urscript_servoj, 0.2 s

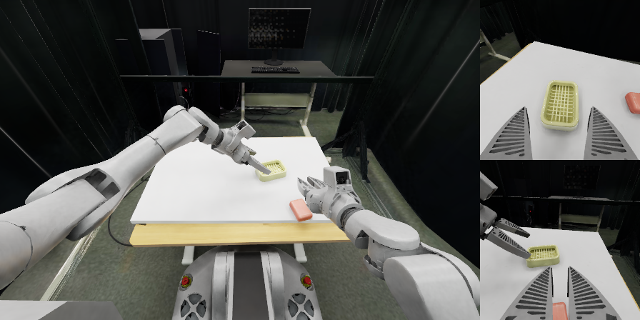R joints -107 -5 -1 -151 0 -52 3, 329 -192 122, 88 10 -47, 12 -99 1, 28. L joints 29 26 45 -86 -15 47 -45, 474 -59 76, 28 -65 -71, -92 -40 0, 113. Base. Camera -112 26 604, 75 0 -66, 0 -100 0
servoj([-1.8700, -0.0792, -0.0227, -2.6393, 0.0079, -0.9000, 0.0609]) # right
rq_move(196) # right
servoj([0.5072, 0.4564, 0.7807, -1.5045, -0.2571, 0.8286, -0.7792]) # left
rq_move(15) # left
set_base([0.000, 0.000, 0.0000])

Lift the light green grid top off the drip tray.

servoj([-1.8611, -0.0792, -0.0250, -2.6310, 0.0079, -0.9009, 0.0609]) # right
rq_move(197) # right
servoj([0.4615, 0.4236, 0.8158, -1.4224, -0.2436, 0.7985, -0.8107]) # left
set_base([0.000, 0.000, -0.0001])
